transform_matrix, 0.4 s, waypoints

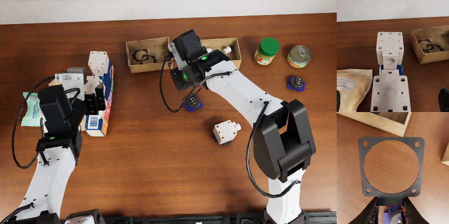R 444 -12 112, 38 20 -90, 43 -90 -2, 22. L 389 269 182, 87 -8 -49, -9 -100 1, 89. Camera 19 37 900, 36 0 -93, -3 -100 -1
right matrix: 0.819 0.428 0.382 0.444 0.377 -0.903 0.204 -0.012 0.432 -0.023 -0.901 0.112; gripper: 0.022
left matrix: 0.490 -0.086 0.867 0.389 -0.035 -0.996 -0.079 0.269 0.871 0.009 -0.491 0.182; gripper: 0.089

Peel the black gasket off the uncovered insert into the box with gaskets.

right matrix: 0.750 0.418 0.513 0.496 0.317 -0.908 0.276 0.035 0.581 -0.044 -0.813 0.116; gripper: 0.011
left matrix: 0.490 -0.086 0.867 0.389 -0.034 -0.996 -0.079 0.269 0.871 0.009 -0.491 0.182; gripper: 0.090
